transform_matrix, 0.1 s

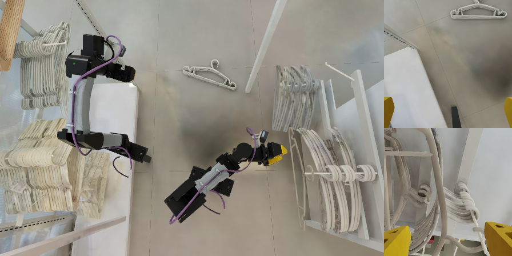R 190 -457 628, 36 -93 -3, 22 6 97, 60. L 281 271 732, 47 -2 -88, -1 -100 2, 93. Camera -46 -226 1543, 23 15 -96, 35 -93 -6
right matrix: 0.905 0.221 0.364 0.190 0.360 0.059 -0.931 -0.457 -0.227 0.973 -0.026 0.628; gripper: 0.060
left matrix: 0.882 -0.013 0.470 0.281 -0.005 -1.000 -0.020 0.271 0.470 0.016 -0.882 0.732; gripper: 0.093

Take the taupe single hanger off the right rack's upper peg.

right matrix: 0.906 0.217 0.363 0.193 0.358 0.062 -0.932 -0.469 -0.225 0.974 -0.022 0.629; gripper: 0.059
